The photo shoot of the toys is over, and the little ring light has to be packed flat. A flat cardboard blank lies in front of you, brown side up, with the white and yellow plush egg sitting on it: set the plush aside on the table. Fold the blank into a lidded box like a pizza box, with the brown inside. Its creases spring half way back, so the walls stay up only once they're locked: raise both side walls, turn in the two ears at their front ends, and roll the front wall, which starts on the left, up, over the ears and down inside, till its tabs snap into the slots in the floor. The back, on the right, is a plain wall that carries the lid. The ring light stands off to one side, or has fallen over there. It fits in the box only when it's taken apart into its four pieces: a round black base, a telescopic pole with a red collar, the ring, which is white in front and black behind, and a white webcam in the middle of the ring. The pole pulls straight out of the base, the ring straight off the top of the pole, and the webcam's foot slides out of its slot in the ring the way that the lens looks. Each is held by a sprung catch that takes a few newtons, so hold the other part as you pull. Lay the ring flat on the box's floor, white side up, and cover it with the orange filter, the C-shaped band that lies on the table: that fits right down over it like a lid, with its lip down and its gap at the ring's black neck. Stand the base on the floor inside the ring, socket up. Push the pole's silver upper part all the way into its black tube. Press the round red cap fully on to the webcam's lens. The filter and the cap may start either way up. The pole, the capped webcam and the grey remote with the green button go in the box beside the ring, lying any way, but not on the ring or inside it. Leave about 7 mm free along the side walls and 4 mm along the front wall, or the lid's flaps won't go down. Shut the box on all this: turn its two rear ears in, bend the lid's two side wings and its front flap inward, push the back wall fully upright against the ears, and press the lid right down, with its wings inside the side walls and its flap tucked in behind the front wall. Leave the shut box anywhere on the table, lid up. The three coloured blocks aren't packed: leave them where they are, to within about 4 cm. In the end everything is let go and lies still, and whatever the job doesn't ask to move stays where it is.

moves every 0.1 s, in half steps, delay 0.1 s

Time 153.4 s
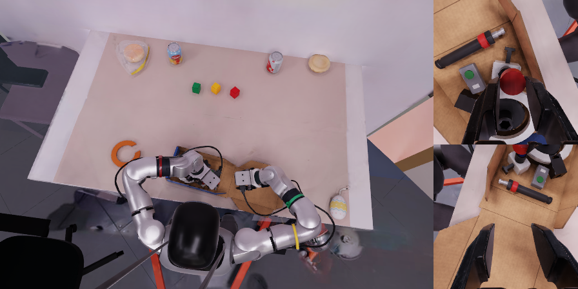C569 R524744306437578504489487599042e572691266 L492749308517597481440495420027e444692301

R499508488475538521508 L507492502
R500506490482526513505 L508492504
R498506491490512507500 L507492502
R500508493494504502500 L508492501
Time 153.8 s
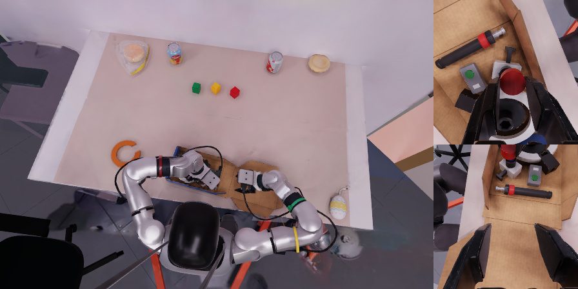C569 R524744305430571509510498599050e573691263 L492749308517597482439495421027e444692301

R502508493 L508492501
R502506493 L505494504
R502506493 L503498500
R502506496
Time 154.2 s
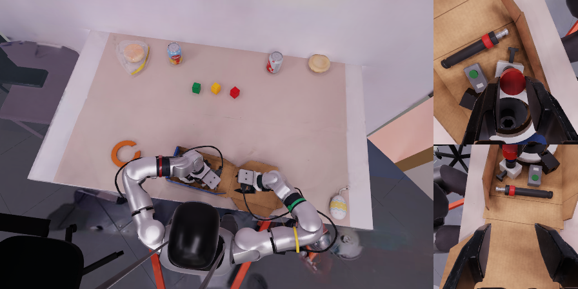C569 R524745305430571508511499599050e573691263 L492749309518597483439497421027e444692301

R500504497
hold
hold
hold
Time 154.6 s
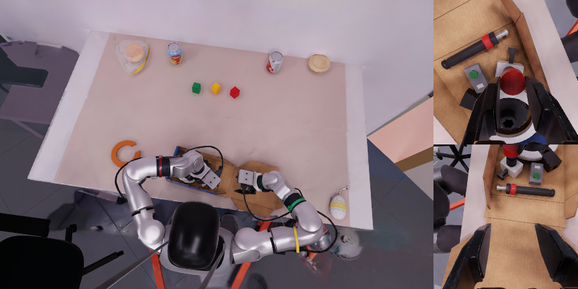C569 R524745304430571508512500599050e573691263 L492748309518597483439497421027e444692301

hold
L503504500
L504510502
L504512502
L500516503
L497520500
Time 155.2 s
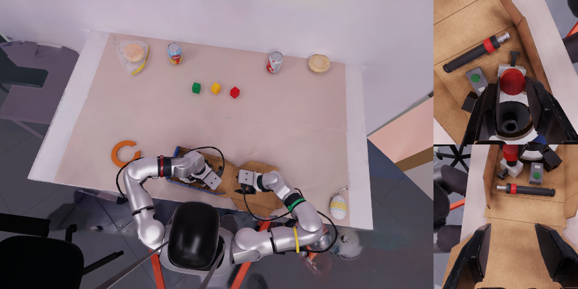C569 R524745304430571508512500599050e573691263 L494749308518597483438498422027e445692302

L496518501
L496512501
L496508501
L494508499
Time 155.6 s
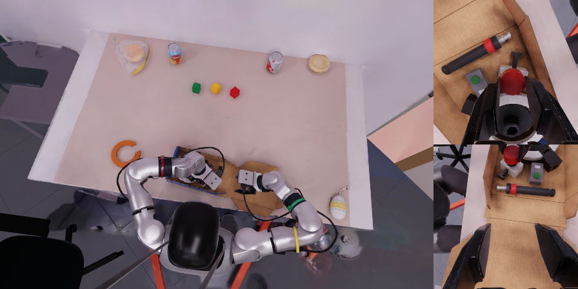C569 R524745304430571508512500599050e573691263 L494751309518597483438498422027e445693302

L494508499
L494508499
L494508499
L494508499
L494508499
L494504499
L494500499
L493498500
L493496500
L494496499
L497496500
L497496500
